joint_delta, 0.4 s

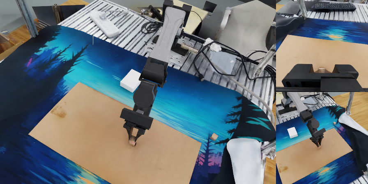R joints 10 137 107 -15 0 0, 588 105 41, 70 13 -70, 18 -98 0, 16. Camera 855 199 680, -57 -23 -79, -49 86 10

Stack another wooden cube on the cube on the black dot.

R504500501499500500484
